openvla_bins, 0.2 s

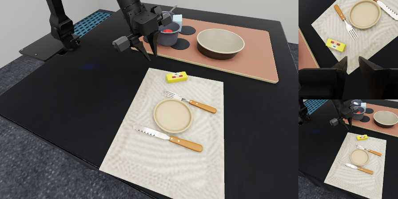R 7 -147 423, 40 74 55, -83 55 -13, 23. Camera 374, -2 -58 -81

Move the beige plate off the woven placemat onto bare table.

122 165 111 127 138 138 70
